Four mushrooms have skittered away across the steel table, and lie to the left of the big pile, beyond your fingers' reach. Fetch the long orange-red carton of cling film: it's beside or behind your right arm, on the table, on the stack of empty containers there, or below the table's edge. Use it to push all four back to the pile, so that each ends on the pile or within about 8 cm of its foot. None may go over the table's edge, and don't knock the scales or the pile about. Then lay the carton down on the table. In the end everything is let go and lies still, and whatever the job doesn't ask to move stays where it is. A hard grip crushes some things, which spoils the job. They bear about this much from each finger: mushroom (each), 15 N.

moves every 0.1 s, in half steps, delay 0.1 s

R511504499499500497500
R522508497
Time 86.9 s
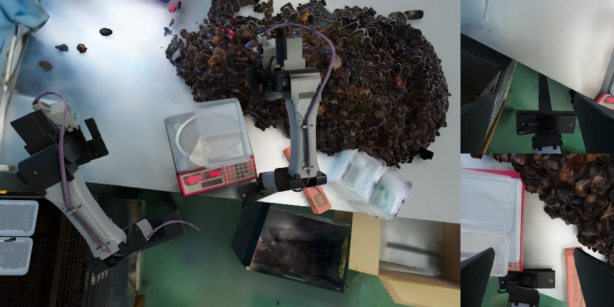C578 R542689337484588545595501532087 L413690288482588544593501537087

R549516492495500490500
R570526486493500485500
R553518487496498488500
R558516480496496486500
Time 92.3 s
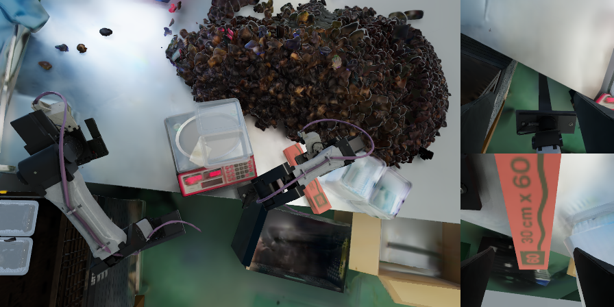C578 R600744279501600501590498543087 L413690288482588544593501537087

R494564492497500508500
R497574497497500508500
R493566496497500508500
R489560494497500508500
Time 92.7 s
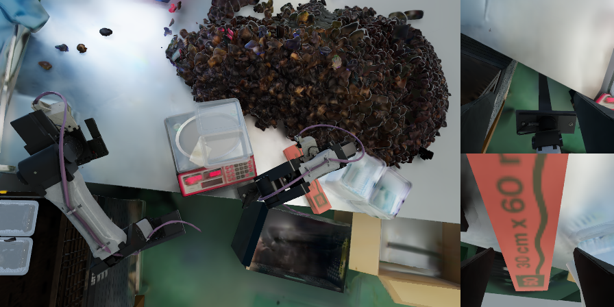C578 R601755278502600501591498542087 L413690288482588544593501537087

R492556497498500506500
R491550497496500507500
R489536496496500507500
R492520497498500506500
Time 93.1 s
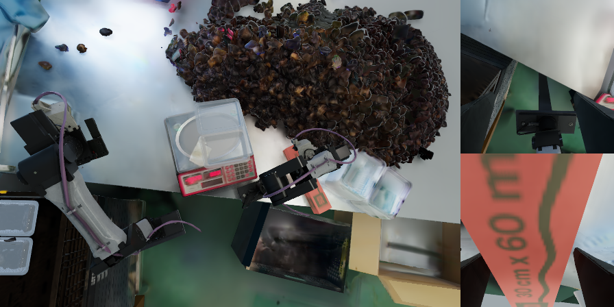C578 R600763278501600501591499542087 L413690288482588544593501537087

R494510500
R494508500498500506460
R496506501498500506460
R496506501499500504460
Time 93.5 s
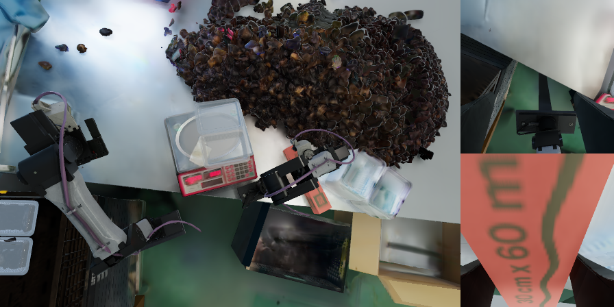C578 R600764277501600501591499542065 L413690288482588544593501537087

R496506501499500504460
R497506501499500504460
R498506499499500504460
R496494499
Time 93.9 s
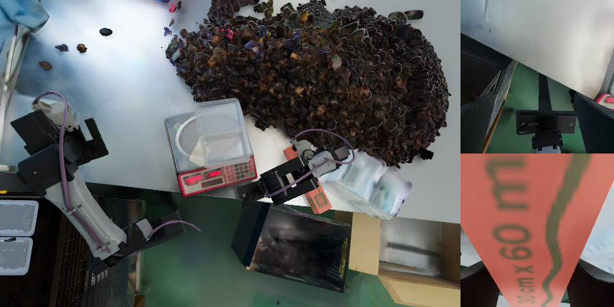C578 R600764277501600500591499542060 L413690288482588544593501537087

R498482499
R499452502
R505422504
R525420513504500489490
R534412518507500486490
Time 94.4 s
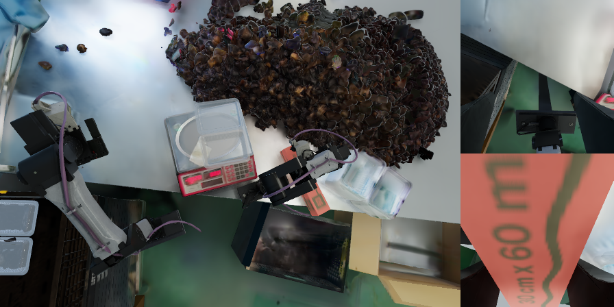C578 R596759276494600497590507542060 L413690288482588544593501537087

R523408512505500491490
R520400511505500491490
R525420513506500487490
R523418514506500487490
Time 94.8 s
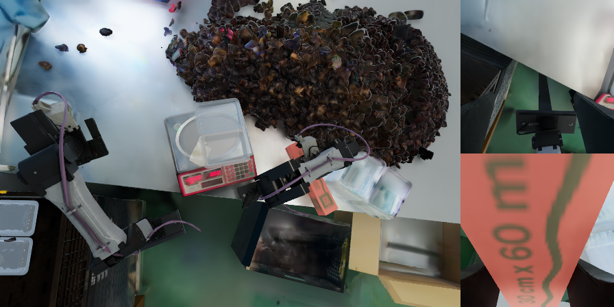C578 R598746276495600498590506542060 L413690288482588544593501537087

R517412512504500489490
R518398515505502487490
R520420515506502487490
R516422522508504484490
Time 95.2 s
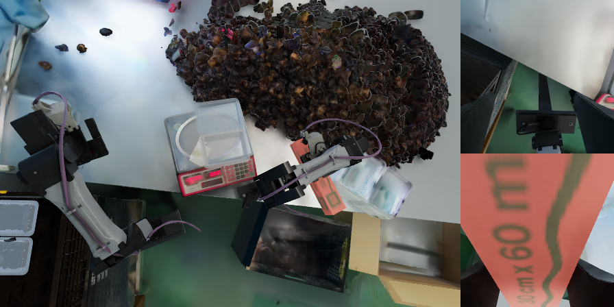C578 R599735277496600498591504542060 L413690288482588544593501537087

R511416529508506482490
R510402537510508478490
R511424529508508482490
R507430536511512480490 L501500503
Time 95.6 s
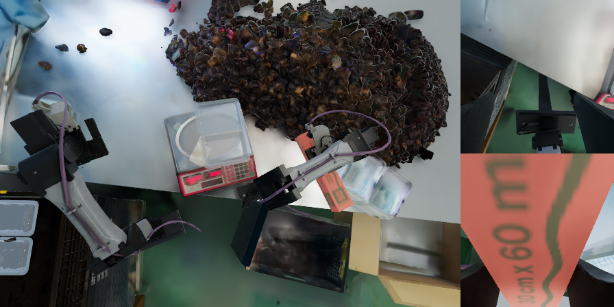C578 R600723281502600501591497542060 L413690288482588544593501537087

R500428544513514479490 L502502505501502503500
R499414557519516475490 L504502506503504503500
R501434540515516480490 L502500505
R494438542517520482490 L509496511506508506500
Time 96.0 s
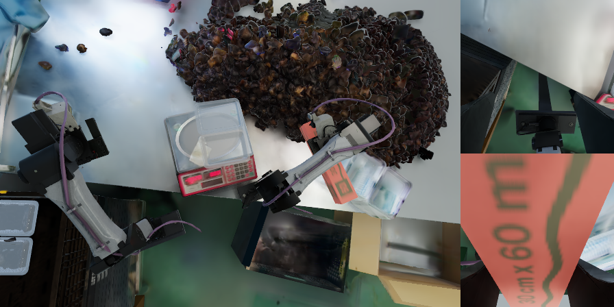C578 R600714288511599507592487538060 L413691288483589543593500537087

R488436549520522486490 L512494519511514510500
R483426562525526483490 L518494521513516513500
R478432569529530489490 L524494521516522514500
R472440571529532495490 L529492525519526517500
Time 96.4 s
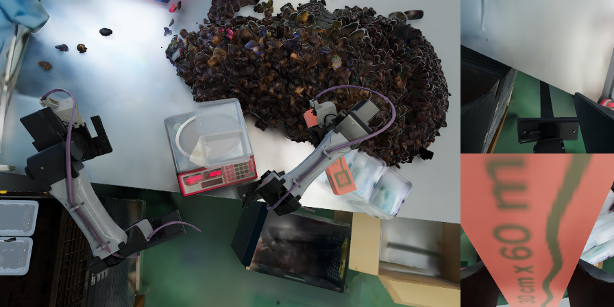C578 R598706296519597516593477530060 L414693292483586548595502531087

R470446568528532499490 L531494526519526517500
R463452570528532503490 L536496525517526519500
R458456572529532508490 L536498525517526519500
R456460574530532510490 L534498524517526519500
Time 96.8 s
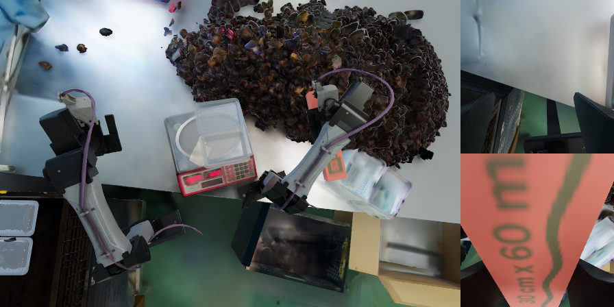C578 R593699307521595525595475517060 L420694298484580558598506519087

R451464574530530512490 L533496520519526519500
R446468577530530517490 L536496519519526517500
R441470579530528519490 L538496517519526517500
R457474557523522514490 L525492508514518513500
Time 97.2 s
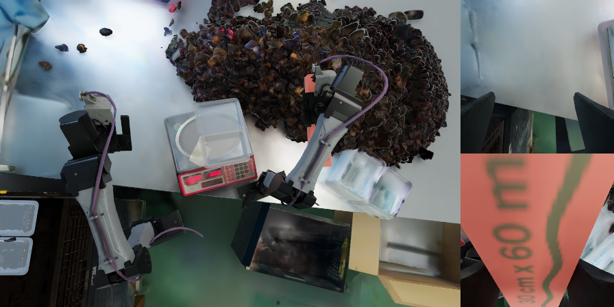C578 R585696318518593533598480503060 L426695303487572568599512505087

R451476555522522516490 L527494507514518513500
R444476559523520519490 L532492513518518515500
R431474571526520522490 L540494514520522515500
R447476556521518518490 L527492507514516513500
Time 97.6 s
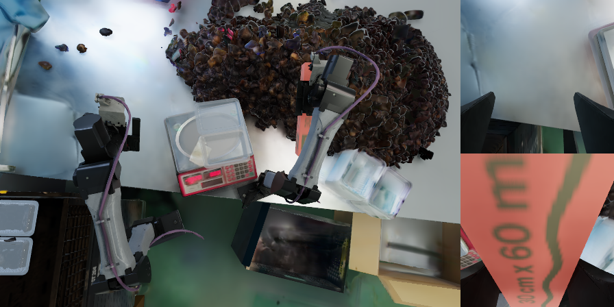C578 R578696326515591538599486494060 L431697306491566575598518496087

R439478553518518521490 L526494505516516514500
R431480554519516524490 L531494509521518513500
R418480565521516526490 L540496507520522515500
R436480550517514523490 L529494502515516512500
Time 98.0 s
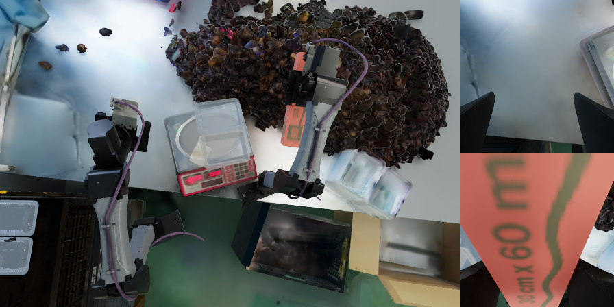C578 R570696334510590543599495486060 L437698308496559581596523488087

R431482546514514526490 L531494502517516512500
R423480545516512527490 L535494503521518513500
R408480553517512529490 L544496502523520514500
R425480540514510526490 L530494500518514510500
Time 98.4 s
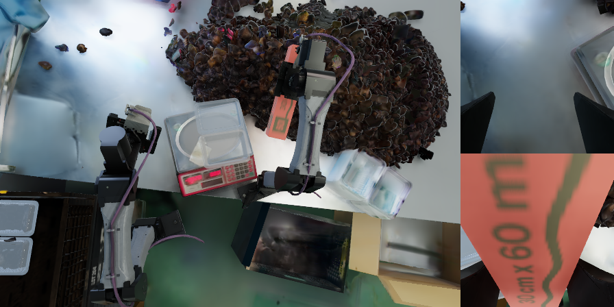C578 R560697340504589546598505481060 L444699310502551586594529480087

R423482535510510527490 L528496497518514510500
R416484535510510527490 L535494497520516511500
R401484542511510529490 L544496494523520512500
R421482532510510527490 L531494496518514510500
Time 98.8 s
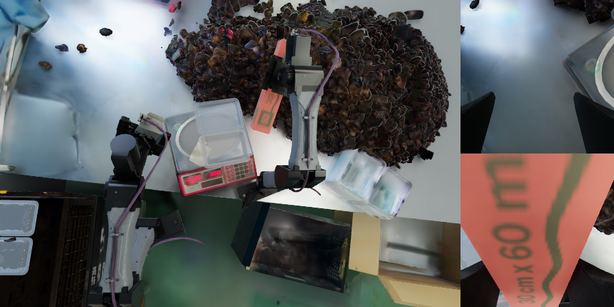C578 R549698345498588548596515478060 L450700310509543590590535475087

R420484523507510528490 L528496493518514510500
R412486523505510529490 L534496493522516510500
R395490523504508531490 L542498487524520510500
R416494518502506526490 L531496490518514508500
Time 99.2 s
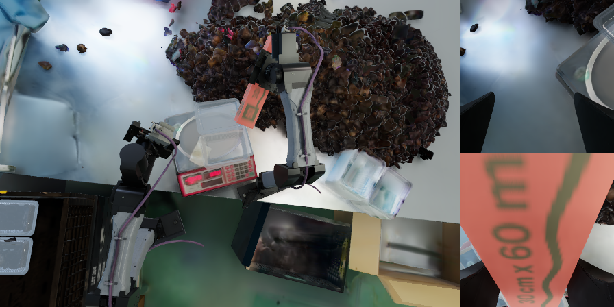C578 R538698349491586550594525475060 L457701310516534593586541470087

R418494512502506526490 L530498487519514507500
R411496507499508527490 L536498487523516508500
R396500507498506531490 L543500481525518508500
R416500503495506526490 L531498485519512507500
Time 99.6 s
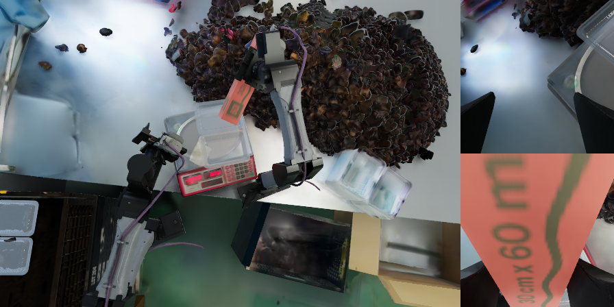C578 R526699351484584552590534473060 L463702308525525594582546466087

R416502499493506525490 L524498485517510506500
R408500496495506528490 L524496485520510505500
R399500493495504528490 L527496484520512505500
R417500490493504525490 L520496486515508505500
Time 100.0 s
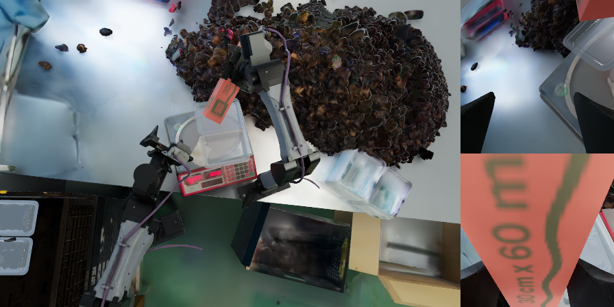C578 R515700352477583550586542470060 L469704306532517593578551464087

R427498490492504523490 L512494489511506504500
R435496492493504521490 L507492492511504504500
R436496491495504520490 L504490493510502501500
R440494490495502520490 L506492494510502501500
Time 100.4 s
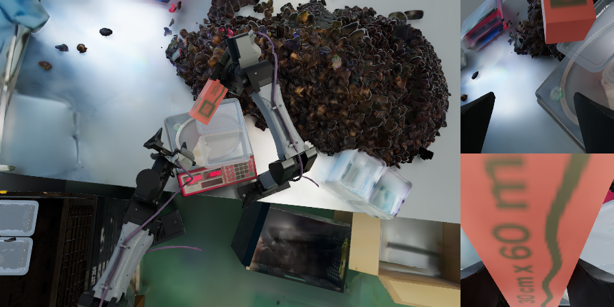C578 R506702351472583548582547467060 L471704304535513593576553464087

R448494491494502517490 L504490495508502501500
R454492493497500516490 L501490496508500503500
R456492493497500514490 L501488496506500502500
R458490492497500514490 L501488498506500500500
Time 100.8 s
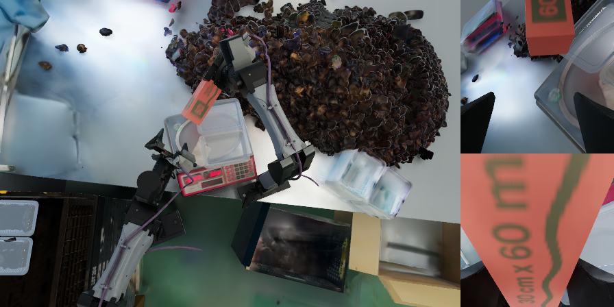C578 R501703350469583547580550465060 L472705304536512592576554463087

R459490490497498514490 L499488497506500500500
R458492492497498514490 L499488497
R463492491496498511490 L499492497
R468490493497498509490 L498496499
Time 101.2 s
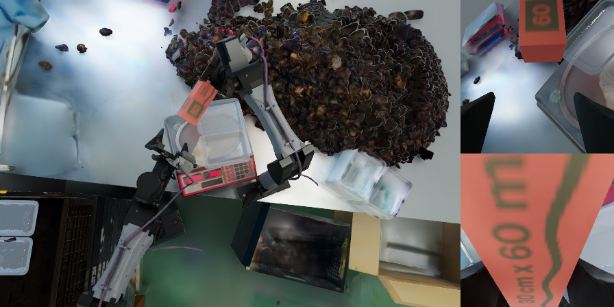C578 R498703350467582547578551464060 L472704304537510592575555464087

R474488495499498508490
R477484494501498509490
R477482494501498509490
R477482494501498509490
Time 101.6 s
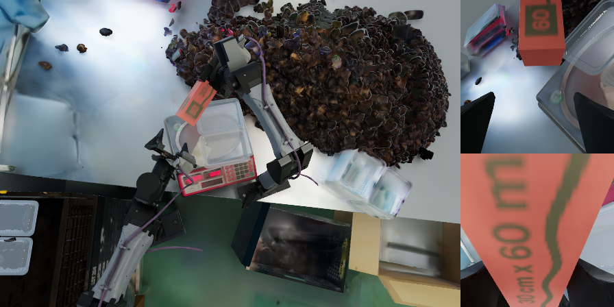C578 R497704349467583546578551464060 L472703304537509593575556465087

R480484495501498509490
R487484500502498507490
R493486502
R495488502
